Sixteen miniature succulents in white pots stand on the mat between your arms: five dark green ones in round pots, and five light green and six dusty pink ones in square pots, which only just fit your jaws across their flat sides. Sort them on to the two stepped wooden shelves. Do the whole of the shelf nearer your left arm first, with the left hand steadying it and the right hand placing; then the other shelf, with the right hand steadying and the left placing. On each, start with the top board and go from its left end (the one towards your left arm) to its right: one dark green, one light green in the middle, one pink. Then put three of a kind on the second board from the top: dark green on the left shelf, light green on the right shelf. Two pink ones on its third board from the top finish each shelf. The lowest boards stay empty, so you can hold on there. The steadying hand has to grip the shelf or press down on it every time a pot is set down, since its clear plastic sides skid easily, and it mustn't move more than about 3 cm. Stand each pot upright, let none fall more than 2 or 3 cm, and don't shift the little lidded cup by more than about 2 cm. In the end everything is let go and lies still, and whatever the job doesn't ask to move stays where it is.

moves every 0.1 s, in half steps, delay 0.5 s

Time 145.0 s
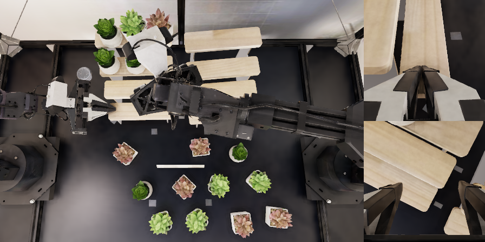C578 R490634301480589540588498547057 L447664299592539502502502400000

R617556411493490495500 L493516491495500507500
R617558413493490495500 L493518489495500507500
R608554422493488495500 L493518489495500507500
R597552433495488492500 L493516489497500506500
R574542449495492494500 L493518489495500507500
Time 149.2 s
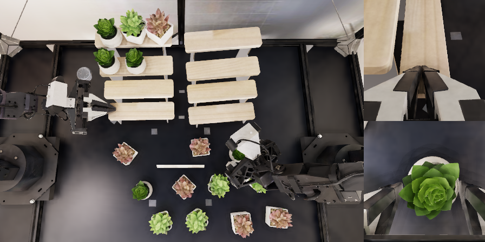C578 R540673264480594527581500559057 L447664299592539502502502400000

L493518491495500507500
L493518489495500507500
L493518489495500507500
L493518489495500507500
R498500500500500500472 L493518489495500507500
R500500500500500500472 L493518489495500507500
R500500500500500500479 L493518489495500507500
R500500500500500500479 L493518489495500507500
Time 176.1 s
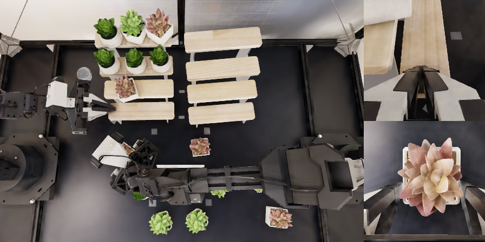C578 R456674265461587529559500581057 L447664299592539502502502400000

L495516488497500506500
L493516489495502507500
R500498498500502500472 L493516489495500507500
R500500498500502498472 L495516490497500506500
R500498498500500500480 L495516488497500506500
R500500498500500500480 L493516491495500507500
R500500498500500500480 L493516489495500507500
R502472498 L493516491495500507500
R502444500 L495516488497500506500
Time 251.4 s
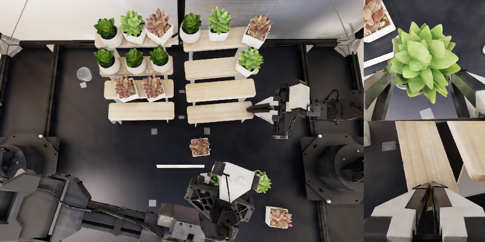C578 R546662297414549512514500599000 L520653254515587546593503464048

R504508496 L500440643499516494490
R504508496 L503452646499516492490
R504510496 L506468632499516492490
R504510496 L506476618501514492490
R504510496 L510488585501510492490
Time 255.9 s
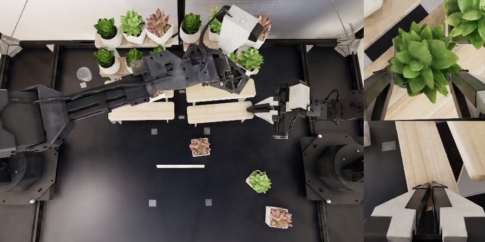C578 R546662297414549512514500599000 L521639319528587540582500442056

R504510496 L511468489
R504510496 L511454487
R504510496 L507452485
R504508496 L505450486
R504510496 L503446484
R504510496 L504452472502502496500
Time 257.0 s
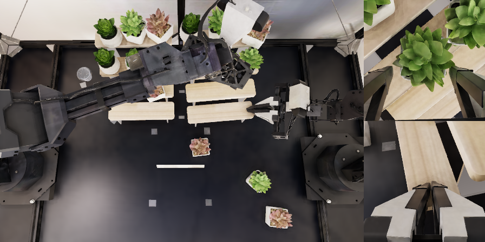C578 R546662297414549512514500599000 L520630318525588541583502444057

R504510496 L546528359511506491500
R504512496 L550536361511508489500
R504512496 L549550369513510491500
R504510496 L545562372515510493500
R504510496 L543564372515512491500
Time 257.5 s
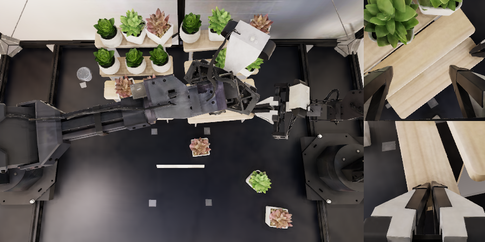C578 R546662297414549512514500599000 L524632299526586544585501447057

R504510496 L543562368517514488500
R504510496 L541564368517518488500
R504510496 L541560368519518486500
R504510496 L538548380517518484500
R504510496 L535540395515516485500
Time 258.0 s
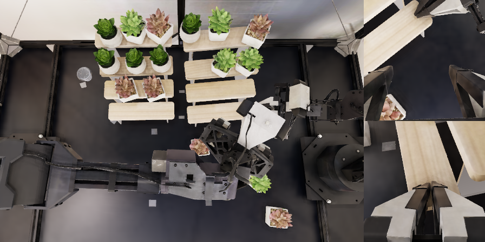C578 R546662297414549512514500599000 L534642271536579550582500442057

R504510496 L527526421511514487500
R504510496 L521516444509510489500
R504508496 L513504471505506493500
R504508496 L509496487
R504510496 L506492495
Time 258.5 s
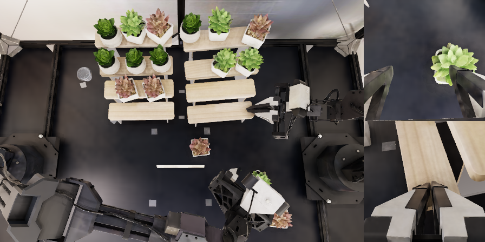C578 R546662297414549512514500599000 L541656245548569554574501433057

R504510496 L506490497
R504510496 L504490498
R504510496 L504490498
R504512496 L504492498
R504512496 L504492496
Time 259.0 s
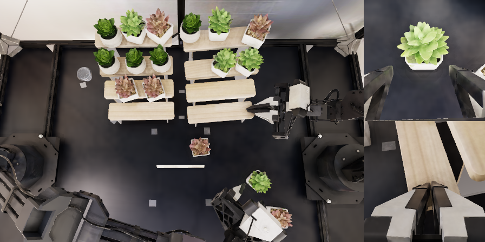C578 R546662297414549512514500599000 L543659238552565555571502430057

R504512496 L502494496
R504512496
R504510496
R504510496
R504508496 L507520505
R504510496 L515540513498498500500
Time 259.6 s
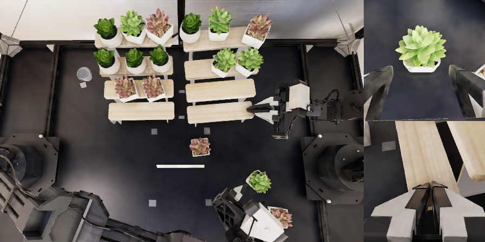C578 R546662297414549512514500599000 L544658238553565555571501430057

R504510496 L520548516
R504510496 L518546523
R504510496 L512528521
R504510496 L507512513
R504510496 L505502508
R504510496 L503500506
R504510496 L501502506
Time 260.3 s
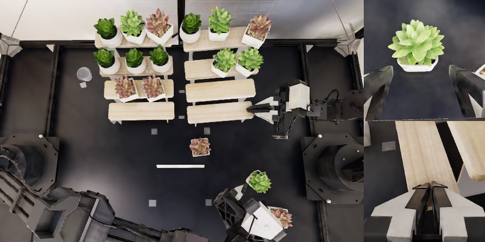C578 R546662297414549512514500599000 L546665239553565554571501429057

R504510496 L501502506
R504510496 L501502506
R504510496 L500502504
R504510496
R504510496
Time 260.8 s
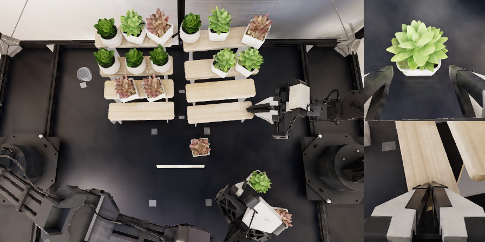C578 R546662297414549512514500599000 L547667240553565554571500430057

R504510496
R504512496 L509516509
R504512496 L516534521502500500500
R504510496 L516542525
R504510496 L516540523
R504510496 L511522513
R504510496 L506508501
R504510496
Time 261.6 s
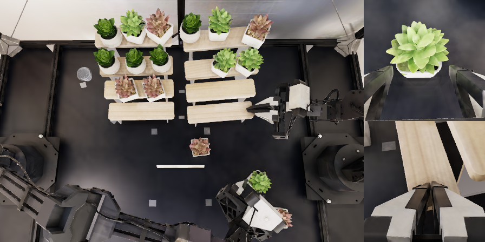C578 R546662297414549512514500599000 L548669241553565554572500430057

R504510496
R504510496
R504508496
R504508496
R504510496
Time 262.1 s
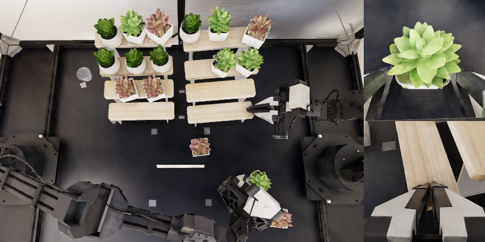C578 R546662297414549512514500599000 L550674245553565555572500431057

R504510496
R504510496 L500500500500500500472
R504510496 L500498500500500500472
R504512496 L500498500500500500481
R504512496 L500498500500502498481
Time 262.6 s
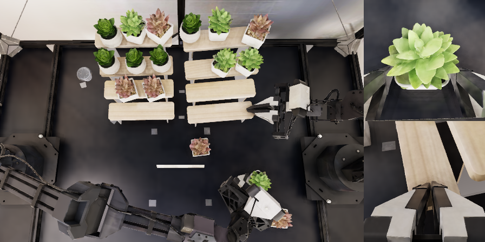C578 R546662297414549512514500599000 L550674245553565555572500430057

R504512496 L500498500500502498481
R504510496 L498470500
R504510496 L498444500
R504510496 L493428511498494500490
R504510496 L488416523498492496490
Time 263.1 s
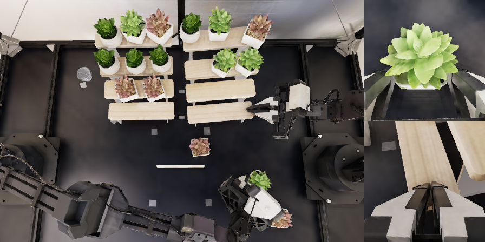C578 R546662297414549512514500599000 L550674245553564555571501430049

R504508496 L469404559497484494490
R504508496 L448404593497478494490
R504508496 L434408620499474494490
R504510496 L427414633502474496490
R504510496 L421422627502478496490
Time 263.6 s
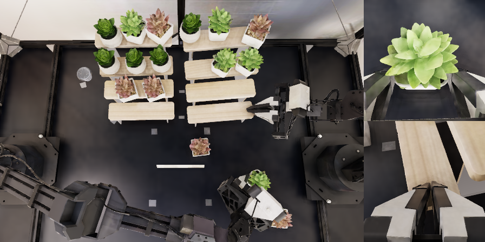C578 R546662297414549512514500599000 L548669245551566556572503431049

R504510496 L418426622500480496490
R504510496 L416428616500484496490
R504510496 L412432616500484498490
R504512496 L410434616502484498490
R504512496 L410436616502484498490
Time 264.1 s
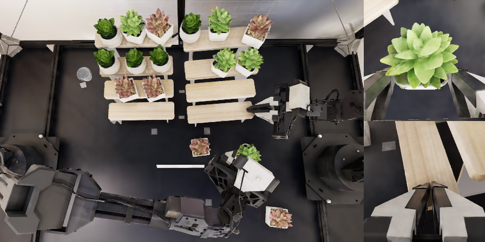C578 R546662297414549512514500599000 L535653268541565563583502444049

R504512496 L412444618502486498490
R504510496 L416450618502488498490
R504510496 L437472604502490500490
R504508496 L456492588502492500490
R504508496 L475508562
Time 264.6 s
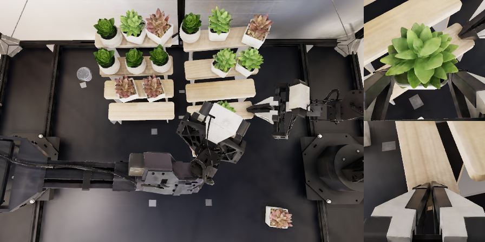C578 R546662297414549512514500599000 L516640292534565568589501455049

R504508496 L488512545500498500490
R504510496 L494506525
R504510496 L497506512
R504510496 L498506504
R504510496 L498506502
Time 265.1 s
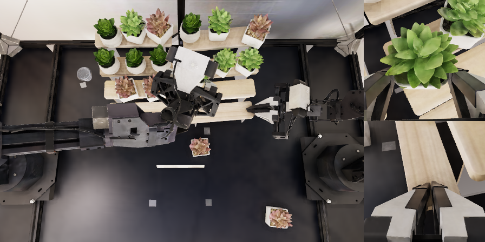C578 R546662297414549512514500599000 L504634314529565571593500463049

R504510496 L498506502
R504512496 L498506502
R504512496 L498506502
R504512496 L498506502
R504510496 L498506502
R504510496 L498504502
R504508496
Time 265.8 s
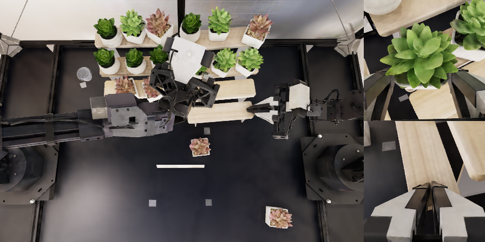C578 R546662297414549512514500599000 L504634316529564571593499463049

R504508496
R504508496
R504510496 L502502504
R504510496 L505504510500500502490
R504510496 L505512516
R504510496 L509514515
R504510496 L509512511
R504512496 L509510507
R504512496 L508506503
R504512496 L504504504
R504510496 L504504502
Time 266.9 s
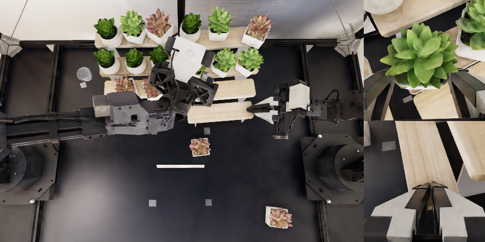C578 R546662297414549512514500599000 L503637318527565571593502462049

R504510496 L504504500
R504508496 L504504500
R504508496 L504504500
R504510496 L504506500
R504510496 L502504500
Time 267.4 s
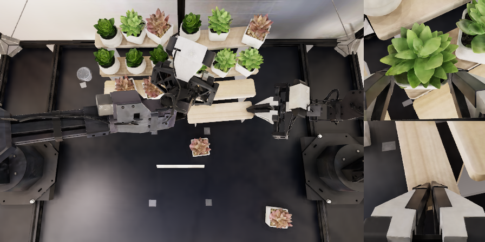C578 R546662297414549512514500599000 L504638319528564571592502462049

R504510496
R504510496
R504510496 L500504500498500500514
R504510496 L500504500498500500510
R504512496 L500502498498500500508
R504512496 L500494500
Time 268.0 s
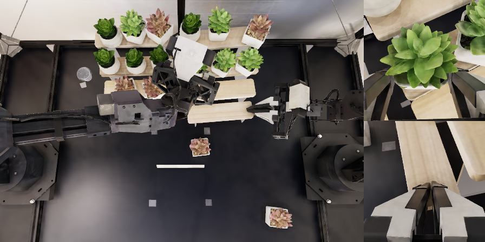C578 R546662297414549512514500599000 L505638319528564571593501462049

R504510496 L500492500
R504510496 L500492500
R504512496 L504482496
R504510496 L505470490
R504510496 L503456484
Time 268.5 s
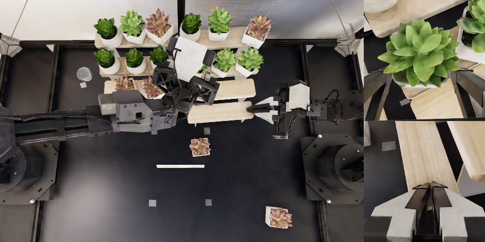C578 R546662297414549512514500599000 L505639319528565570593500463057

R504510496 L498450476
R504510496 L493436470
R504510496 L493432464
R504508496 L502444452502510496500
R504508496 L513458441500516496500
R504510496 L532490409494530501500
R504510496 L546514384492540503500
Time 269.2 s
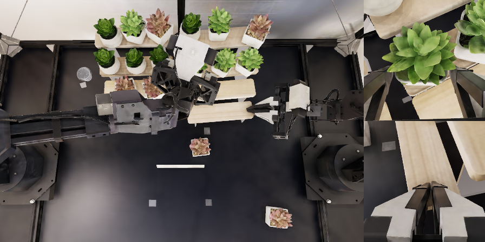C578 R546662297414549512514500599000 L504634317527566571593502463057

R504510496 L561528368490550505500
R504512496 L566532364492554505500
R504512496 L569540367492554505500
R504512496 L573548369494554505500
R504510496 L575548369496554504500
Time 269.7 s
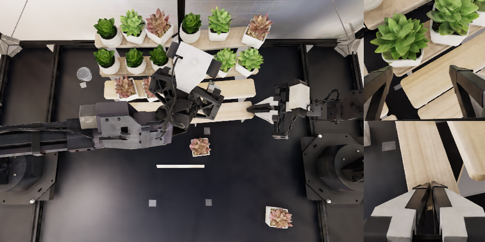C578 R546662297414549512514500599000 L508629304536567565587501450057

R504510496 L575544369496554502500
R504510496 L575544367496554498500
R504510496 L573542367498554496500
R504510496 L571540367497552494500
R504508496 L570536363497552494500
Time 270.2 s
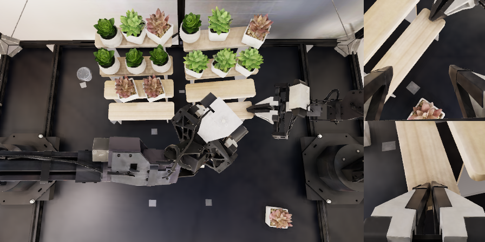C578 R546662297414549512514500599000 L523637276555572543560502420057

R504508496 L568536365499550490500
R504508496 L566536366497548488500
R504510496 L558530378497542486500
R504510496 L551524391495534486500
R504510496 L539512416495524488500
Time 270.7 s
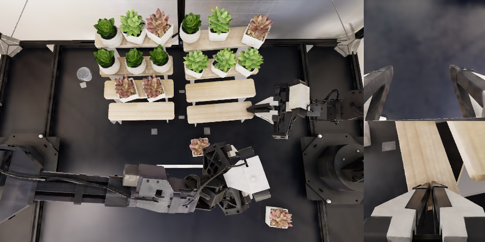C578 R546662297414549512514500599000 L538648250568572517523502403057

R504510496 L528506435495518490500
R504510496 L517496460495510492500
R504510496 L510488479495504494500
R504510496 L507486487
R504512496 L505486490
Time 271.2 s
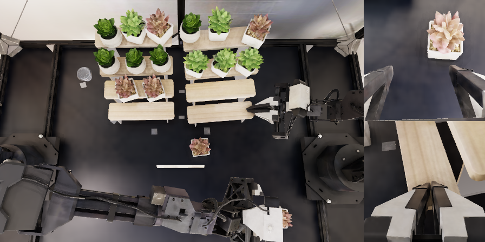C578 R546662297414549512514500599000 L550657227574567495493501400057

R504512496 L503488490
R504512496 L503488490
R504510496 L503490490
R504510496 L501490494
R504508496 L499494494
